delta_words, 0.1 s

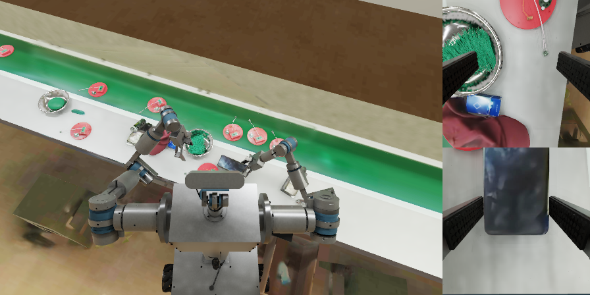R 130 1327 562, -44 89 11, 38 8 92, 77. L -162 1226 614, 16 99 -5, -34 0 -94, 92. Camera 1364, 1 88 47, 100 -2 0

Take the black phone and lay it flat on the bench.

R right 85 down 11 near 35 tipaway 2 ccw 1 tipright 3 close 17 L right 0 open 1
